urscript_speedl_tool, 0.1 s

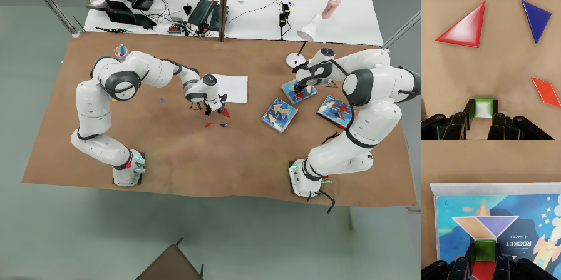R 590 1134 715, 0 100 0, 88 0 47, 28. L -8 1155 572, 0 100 0, -26 0 -97, 28. Camera 1172, 0 95 31, 100 0 0

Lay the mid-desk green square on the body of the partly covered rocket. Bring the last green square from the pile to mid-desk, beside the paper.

speedl(in_tool([0.007, -0.002, 0.012, 0.00, 0.00, 0.00]), a=5) # right
rq_move(255) # right
speedl(in_tool([-0.001, 0.007, -0.001, 0.00, 0.00, 0.00]), a=5) # left
rq_move(142) # left
